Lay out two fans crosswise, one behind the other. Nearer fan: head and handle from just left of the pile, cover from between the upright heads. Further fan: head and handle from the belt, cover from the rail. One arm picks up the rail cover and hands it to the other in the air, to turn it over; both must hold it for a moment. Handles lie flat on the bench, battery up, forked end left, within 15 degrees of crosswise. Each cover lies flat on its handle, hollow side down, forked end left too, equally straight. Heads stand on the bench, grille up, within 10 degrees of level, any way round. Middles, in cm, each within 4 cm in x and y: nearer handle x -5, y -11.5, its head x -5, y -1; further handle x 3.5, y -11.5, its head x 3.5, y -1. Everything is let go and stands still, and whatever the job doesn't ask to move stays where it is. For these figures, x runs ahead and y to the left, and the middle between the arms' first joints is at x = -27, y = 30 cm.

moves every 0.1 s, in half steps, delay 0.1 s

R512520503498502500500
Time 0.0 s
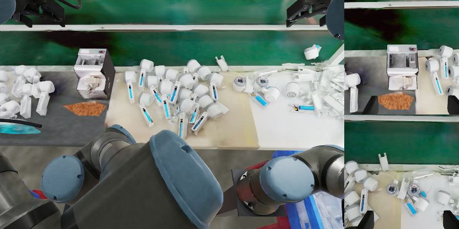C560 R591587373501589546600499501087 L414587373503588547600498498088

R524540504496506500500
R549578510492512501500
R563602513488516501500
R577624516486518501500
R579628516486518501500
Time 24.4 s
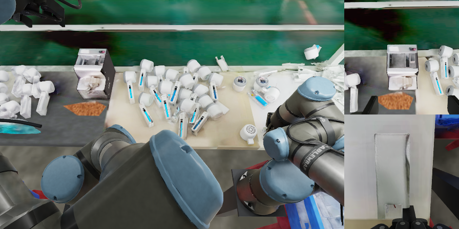C560 R595682329500600500499500400002 L414587373503588547600498498088

R500502500500500500521
R500502500500500500521
R500500500500500500521
R500500500500500500508
hold
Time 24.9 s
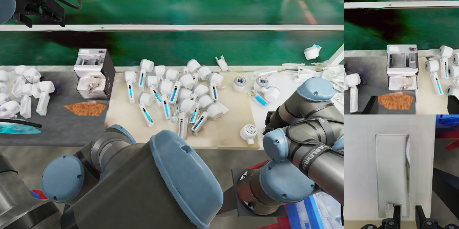C560 R595683329500600500499500400023 L414587373503588547600498498088

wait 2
R502478502
R504456504500502500500
R525442536504514498500
R545446567506524494500
R572460603507536489500
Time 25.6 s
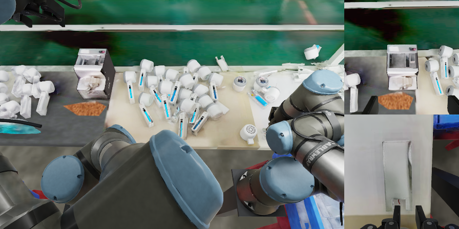C560 R597675333501600501495501400023 L414587373503588547600498498088

R581468616509540487500
R590482625511546489540
R588484625511544489540
R590490627513544491540
R588490627513544489533
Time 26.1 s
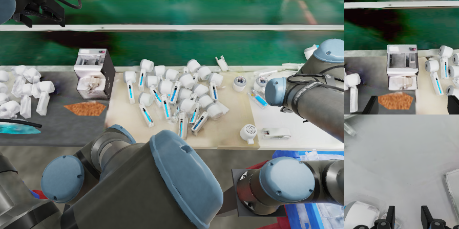C560 R616669360511599507463510408043 L414587373503588547600498498088

R590492627515546491520
R590490627515546491507
R590490627517544493500
R590490627517544493500
R590492625517544493500
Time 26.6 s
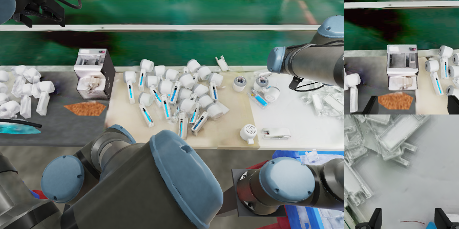C560 R637667389522597513435525428070 L414587373503588547600498498088

R590492625519544492500
R588492627520542494500
R590490627522542496500
R590494627522542496500
R592498625522542496500
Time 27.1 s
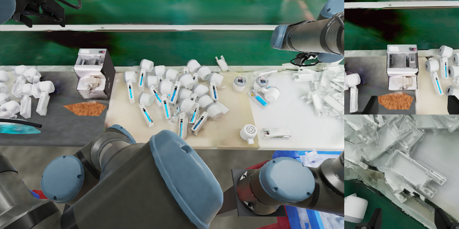C560 R655664416531593519418536456070 L414587373503588547600498498088

R590506621522538496500
R589512617522536496500
R571526589516526497500
R555534562510518499500
R526526526504506500500
